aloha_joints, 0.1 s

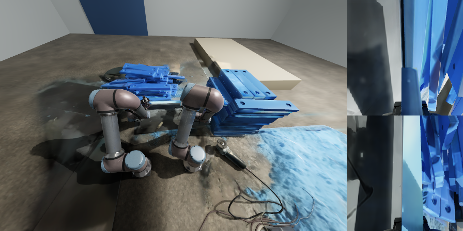R joints 64 -62 128 -200 -52 72, 650 -195 107, 77 31 -56, 59 0 81, 26. L joints 89 -51 115 -209 -129 90, 661 161 102, 61 -65 -45, 59 0 81, 26. Camera -203 5 893, 63 -9 -77, -9 -99 4
[1.547, -0.887, 2.013, -3.649, -2.256, 1.565, 0.30, 1.115, -1.091, 2.230, -3.493, -0.900, 1.253, 0.30]

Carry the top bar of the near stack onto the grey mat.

[1.558, -0.846, 1.996, -3.666, -2.268, 1.575, 0.00, 1.133, -1.043, 2.219, -3.541, -0.909, 1.266, 0.01]
